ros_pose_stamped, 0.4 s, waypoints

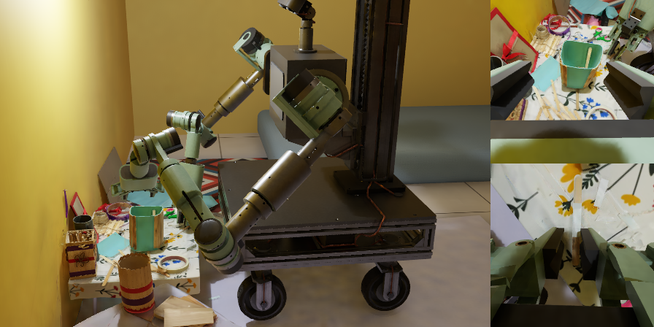R 417 -105 40, 16 21 -96, 79 -62 -1, 16. L 549 101 227, 9 -75 -65, -99 -12 -1, 68. Base. Head 0 58. Camera 438 1645 876, -12 -93 -34, -99 13 0
right_pose: {position: {x: 0.4175, y: -0.1045, z: 0.0400}, orientation: {x: -0.892, y: -0.432, z: -0.119, w: 0.062}}
right_gripper: {position: 0.0163}
left_pose: {position: {x: 0.5492, y: 0.1010, z: 0.2269}, orientation: {x: 0.677, y: -0.605, z: 0.315, w: 0.275}}
left_gripper: {position: 0.0682}
base: {forward: 0.0000, left: 0.0000, turn_left: 0.000}
head: {pan: 0.000, tilt: 1.011}

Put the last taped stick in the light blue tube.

right_pose: {position: {x: 0.4153, y: -0.1062, z: 0.0340}, orientation: {x: -0.892, y: -0.432, z: -0.119, w: 0.062}}
right_gripper: {position: 0.0159}
left_pose: {position: {x: 0.5496, y: 0.1006, z: 0.2271}, orientation: {x: 0.679, y: -0.606, z: 0.311, w: 0.274}}
left_gripper: {position: 0.0700}
head: {pan: 0.000, tilt: 1.008}
